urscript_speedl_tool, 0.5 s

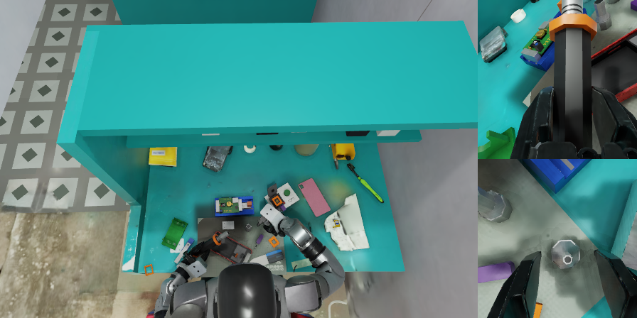R 127 1159 242, -36 88 30, 63 0 77, 43. L -101 1120 145, 56 37 74, 59 46 -67, 28. Camera 1188, 1 92 39, 100 -1 0

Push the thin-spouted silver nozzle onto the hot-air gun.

speedl(in_tool([-0.010, -0.003, 0.019, 0.00, 0.00, 0.01]), a=5) # right
rq_move(120) # right
speedl(in_tool([0.000, 0.000, 0.000, 0.00, 0.00, 0.00]), a=5) # left
rq_move(218) # left
